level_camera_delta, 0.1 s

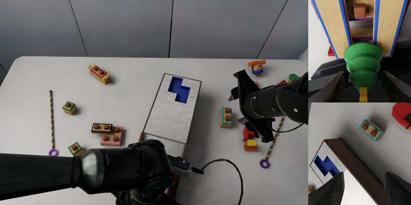R 214 468 317, -8 87 48, 36 48 -80, 50. L -27 553 102, -10 99 -8, 96 8 -28, 46. Camera 665, 0 81 58, 100 0 0

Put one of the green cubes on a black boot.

R500500500500500500499 L485467530505505489501
